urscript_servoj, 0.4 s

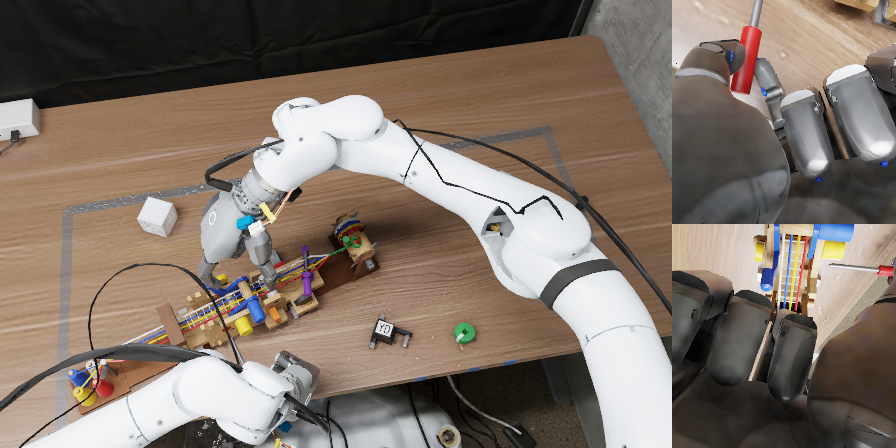R joints 22 -10 -76 -61 -7 44 58, 453 144 216, -14 -22 -96, -33 -91 26, 78, tips -73 -118 233, -71 -211 234, -30 -145 134, -9 -147 131, 10 -153 122. L joints 20 60 64 -140 66 -57 -64, 327 169 65, 63 54 -56, 16 -80 -58, 10, tips -56 159 220, -57 178 222, -30 153 127, -9 155 123, 10 161 115. Camera 47 80 1131, 46 -9 -88, -19 -98 0
servoj([0.3801, -0.1717, -1.3309, -1.0648, -0.1244, 0.7636, 1.0083]) # right
rq_move(47) # right
set_thumb([-0.073, -0.118, 0.233]) # right
set_index([-0.071, -0.211, 0.234]) # right
set_middle([-0.030, -0.145, 0.134]) # right
set_ring([-0.009, -0.147, 0.131]) # right
set_little([0.010, -0.153, 0.122]) # right
servoj([0.3441, 1.0555, 1.1145, -2.4455, 1.1511, -0.9926, -1.1224]) # left
rq_move(229) # left
set_thumb([-0.056, 0.159, 0.220]) # left
set_index([-0.057, 0.178, 0.222]) # left
set_middle([-0.030, 0.153, 0.127]) # left
set_ring([-0.009, 0.155, 0.123]) # left
set_little([0.010, 0.161, 0.115]) # left

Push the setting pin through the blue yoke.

servoj([0.3892, -0.1772, -1.3462, -1.0709, -0.1219, 0.7582, 1.0017]) # right
rq_move(40) # right
set_thumb([-0.073, -0.119, 0.234]) # right
set_ring([-0.009, -0.147, 0.130]) # right
servoj([0.3364, 1.0542, 1.1152, -2.4389, 1.1514, -0.9992, -1.1186]) # left
rq_move(255) # left
